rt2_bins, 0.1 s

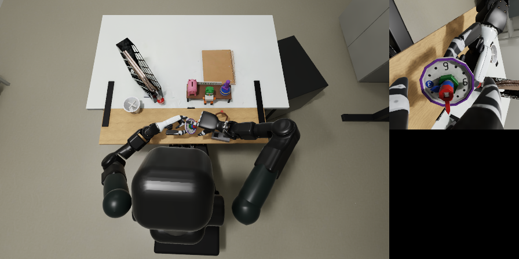R 379 -18 154, 13 76 -64, 37 56 74, 88, tips 14 6 204, 19 113 202, -3 55 138, -25 64 135, -47 75 136. L 386 -4 121, -28 -96 8, 95 -29 -11, 37, tips 7 47 189, 16 137 186, 25 88 133, 47 96 126, 69 107 120. Camera 31 -35 1120, 32 0 -95, 4 -100 1

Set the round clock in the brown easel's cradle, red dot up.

0 128 129 129 128 128 128 4 128 128 128 128 128 128 128 128 128 128 128 128 128 128 128 124 129 129 127 133 123 255 128 128 128 128 128 128 128 128 128 128 128 128 128 128 128
